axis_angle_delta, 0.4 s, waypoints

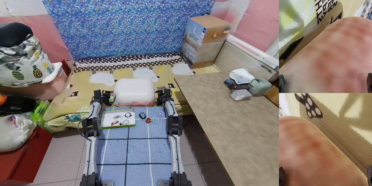R 704 -197 13, 70 45 -56, -61 -4 -79, 98. L 702 241 29, 71 -50 -50, 58 2 81, 98. Camera -47 -36 860, 69 0 -72, -1 -100 -2

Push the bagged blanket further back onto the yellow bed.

right position: -2.2 3.7 3.1; rotation: -0.20 0.00 0.98 8.0
left position: -1.9 -3.9 2.1; rotation: -0.14 0.15 -0.98 6.9
